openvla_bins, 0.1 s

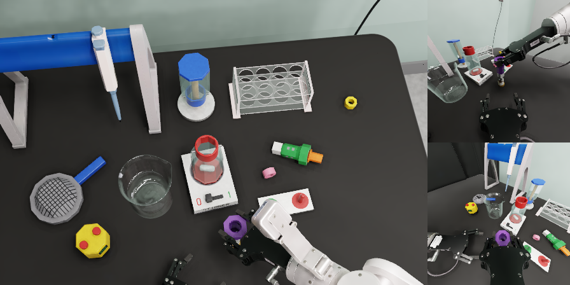R 38 145 894, -67 -31 67, 63 -71 31, 39. L -20 239 938, 60 -56 57, 78 58 -25, 70. Camera 1007, 0 -39 -92

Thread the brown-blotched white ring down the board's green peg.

128 128 129 128 128 128 99 128 128 128 128 128 128 254
